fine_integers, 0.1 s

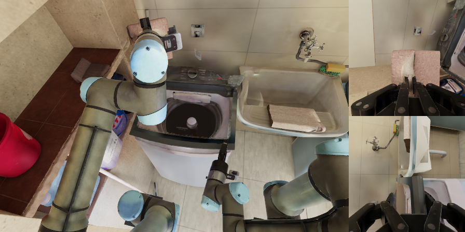R 365 -60 143, 96 -14 -22, -22 1 -97, 71. L 473 245 679, 85 34 -41, -38 -15 -91, 9. Camera -52 -3 1047, 51 22 -83, 21 -97 -13
36464,-5980,14295,-13077,14802,-12026,7117,47328,24508,67902,-17156,11586,-7520,947

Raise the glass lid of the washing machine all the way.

36148,-5976,12760,-12462,14384,-12219,7031,47325,24512,67885,-17136,11607,-7515,0
